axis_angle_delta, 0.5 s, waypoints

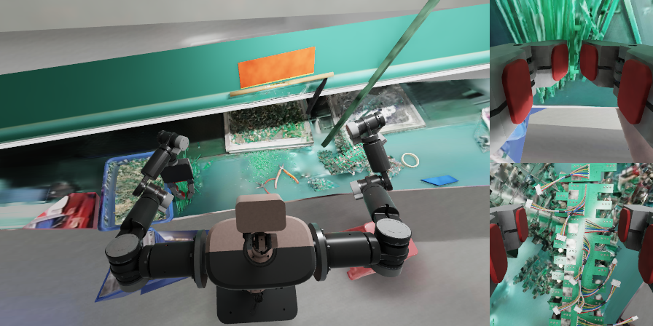R 551 -587 167, 27 -28 -92, -85 -52 -10, 105. L 386 350 13, -29 -3 -96, 9 -100 1, 19. Camera -112 32 1308, 47 -1 -88, -5 -100 -2

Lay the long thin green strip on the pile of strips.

right position: 0.0 0.0 0.0; rotation: 0.51 0.82 -0.27 0.1; gripper: 10.6
left position: 0.3 0.1 1.5; gripper: 3.7
